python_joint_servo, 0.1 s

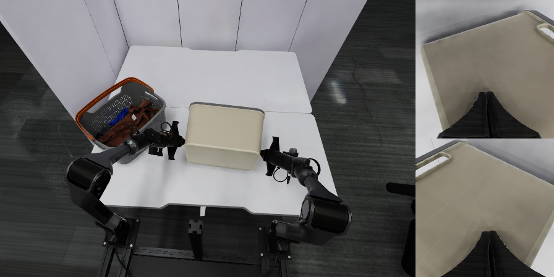R joints -8 80 -33 76 31 11, 326 -255 155, 65 41 -63, -72 9 -69, 0. L joints -21 94 -56 -46 25 -64, 361 91 155, 43 -50 -75, 85 -6 53, 0. Camera -190 -31 987, 57 2 -82, 5 -100 1
right.servo_j([-0.146, 1.389, -0.568, 1.328, 0.544, 0.198])
right.gripper.move(0.000)
left.servo_j([-0.369, 1.641, -0.969, -0.798, 0.441, -1.125])
left.gripper.move(0.000)

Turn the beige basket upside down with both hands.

right.servo_j([-0.099, 1.314, -0.521, 1.389, 0.642, 0.126])
left.servo_j([-0.428, 1.565, -0.918, -0.849, 0.455, -1.075])
